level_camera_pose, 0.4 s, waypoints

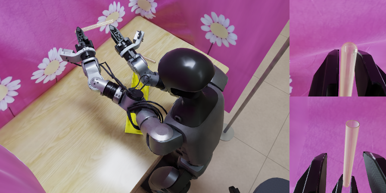R -113 697 704, -60 -35 72, -8 92 39, 35. L -232 699 700, -35 -20 91, 0 -98 -22, 14. Camera 1027, 1 86 51, 100 -2 0
R472674426440465572492592539035 L442675425465480591500402478014

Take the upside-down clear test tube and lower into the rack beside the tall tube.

R464673434440466572493593537032 L442675425465480591500402478000
